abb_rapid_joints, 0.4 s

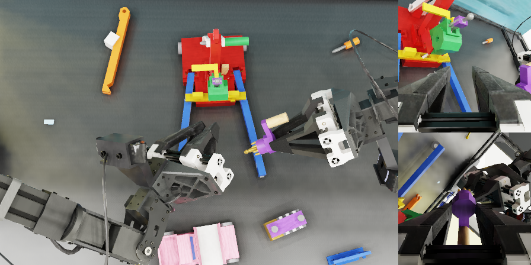R joints -18 -16 63 113 40 95, 22 -112 143, -27 88 -39, -67 12 73, 25. L joints -20 27 18 -96 -75 9, 42 -5 132, 85 -45 -27, -22 -77 59, 23. Camera -149 -10 780, 27 2 -96, 3 -100 -1
T_ROB_R: MoveAbsJ [-17.8,-15.9,62.9,113.1,40.2,95.4], vmax, fine, tool0;
T_ROB_R: g_MoveTo 25.2;
T_ROB_L: MoveAbsJ [-19.9,27.4,18.5,-95.6,-75.0,9.2], vmax, fine, tool0;
T_ROB_L: g_MoveTo 23.3;

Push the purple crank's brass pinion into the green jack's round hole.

T_ROB_R: MoveAbsJ [-23.7,-5.5,63.4,119.9,53.9,103.0], vmax, fine, tool0;
T_ROB_R: g_MoveTo 0.0;
T_ROB_L: g_MoveTo 24.4;
